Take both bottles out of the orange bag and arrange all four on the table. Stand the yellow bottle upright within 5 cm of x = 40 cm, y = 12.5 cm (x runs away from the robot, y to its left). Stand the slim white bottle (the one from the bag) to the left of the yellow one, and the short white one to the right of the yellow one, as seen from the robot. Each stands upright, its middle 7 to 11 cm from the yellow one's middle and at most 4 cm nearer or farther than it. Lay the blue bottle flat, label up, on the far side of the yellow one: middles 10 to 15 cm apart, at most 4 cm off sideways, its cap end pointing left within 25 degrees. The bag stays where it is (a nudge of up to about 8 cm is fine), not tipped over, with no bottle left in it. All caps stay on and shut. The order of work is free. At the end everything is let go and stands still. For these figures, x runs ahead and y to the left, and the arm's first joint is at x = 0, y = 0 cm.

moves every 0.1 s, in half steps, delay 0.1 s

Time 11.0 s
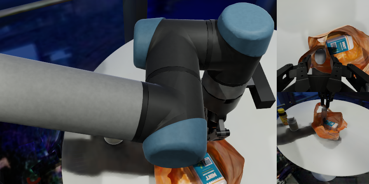C556 R542648325500600500509500400042

R498526501
R499526503
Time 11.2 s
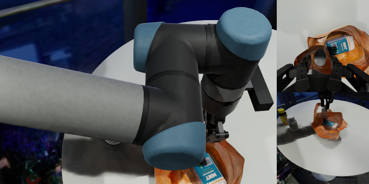C556 R542650325500600500509500400042

R498526501
R500526500
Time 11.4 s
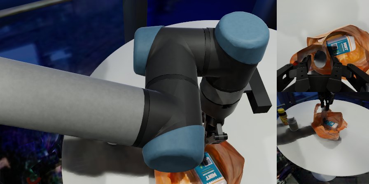C556 R542652325500600500509500400042

R500524500
R498524501
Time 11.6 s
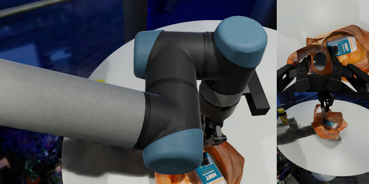C556 R542654325500600500509500400042

R498524501
R498516501
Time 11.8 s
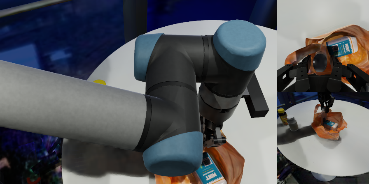C556 R542656325500600500509500400042

R501508502
hold
